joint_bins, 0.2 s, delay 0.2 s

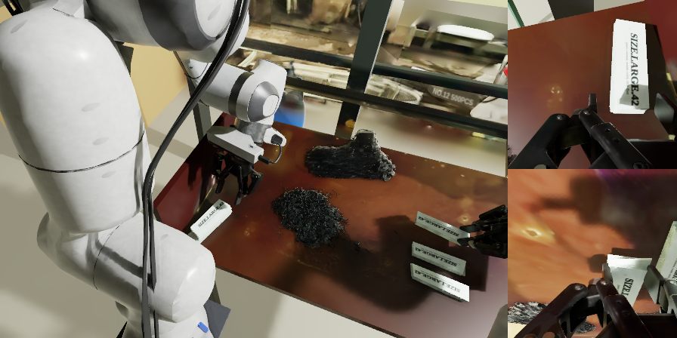R joints 84 -40 -114 -145 -7 149 -106, 431 -314 47, 10 56 -82, -99 17 -1, 37. L joints -3 8 1 -143 6 118 6, 314 265 68, -54 14 -83, 24 97 0, 59. Camera -119 12 731, 61 25 -75, 37 -93 -1

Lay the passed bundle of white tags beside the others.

130 127 126 129 127 128 128 0 128 129 129 126 129 131 128 173
